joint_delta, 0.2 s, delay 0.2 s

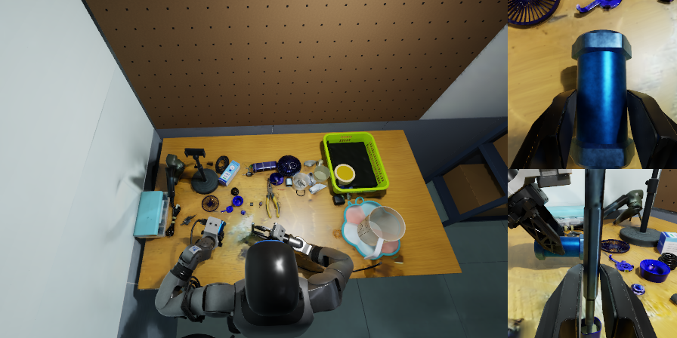R joints -40 -38 80 17 47 -48 12, 236 30 84, 36 93 4, 93 -36 0, 12. L joints -5 63 -3 -33 -79 57 30, 244 180 44, 57 -18 -80, -31 -95 -1, 36. Camera -10 50 1037, 47 -2 -88, -4 -100 1

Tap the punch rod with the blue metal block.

R502506501513503497507488 L487504517485456512531464
